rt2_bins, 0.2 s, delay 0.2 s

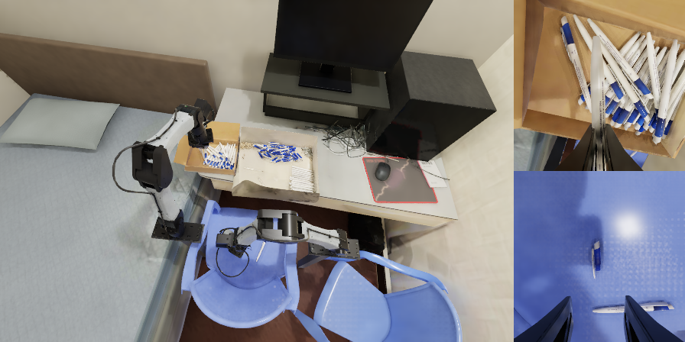R -10 73 94, 5 7 -100, 92 -40 2, 43. L 360 269 393, 14 1 -99, 28 -96 3, 9. Camera -194 -7 1210, 48 3 -87, 10 -100 2

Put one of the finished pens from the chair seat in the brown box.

0 129 127 123 128 128 128 145 131 133 125 129 128 133 255
